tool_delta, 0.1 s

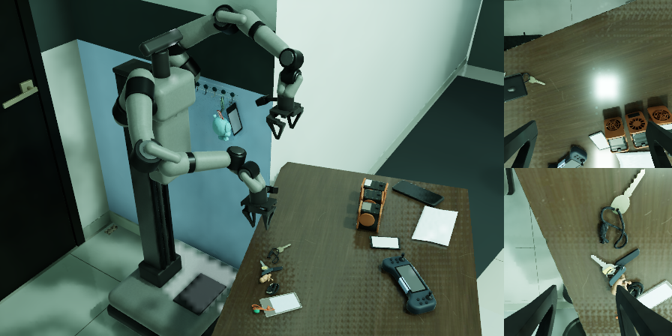R 27 1129 1318, 6 98 -19, 89 -14 -44, 48. L 111 909 1553, 0 100 -3, 57 2 82, 89. Camera 1244, 0 56 83, 100 0 0

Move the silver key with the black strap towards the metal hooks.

R513509513507504517501
